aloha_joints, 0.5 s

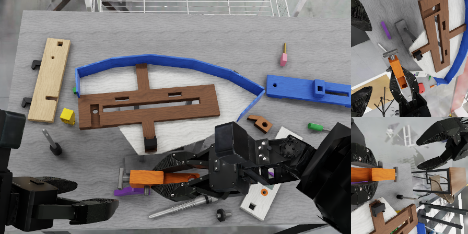R joints -14 -58 30 -136 -34 43 41, 320 -31 203, 6 81 -58, 100 -9 -2, 24. L joints -41 77 -58 -139 126 34 24, 294 62 227, 20 -69 -69, -43 -70 57, 101. Camera 153 3 867, 40 -10 -91, -6 -99 8
[-0.715, 1.342, -1.015, -2.431, 2.208, 0.587, 0.415, 1.00, -0.246, -1.012, 0.530, -2.369, -0.596, 0.750, 0.724, 0.24]

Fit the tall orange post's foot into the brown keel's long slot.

[-0.712, 1.340, -1.016, -2.431, 2.207, 0.586, 0.416, 1.00, -0.497, -1.134, 0.601, -2.322, -0.193, 0.418, 1.056, 0.00]
